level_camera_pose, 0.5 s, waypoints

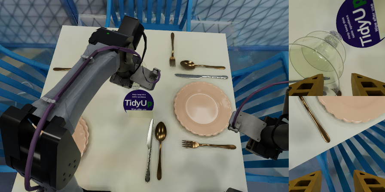R 316 537 92, 6 98 16, 48 -17 86, 34. L -50 559 300, 8 98 19, -36 21 -91, 28. Camera 698, 0 92 38, 100 0 0
R579634273506598516548483586034 L488640325508598519464521409028

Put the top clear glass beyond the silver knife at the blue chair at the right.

R579634273506598517547483586034 L488641326509597521465523409027
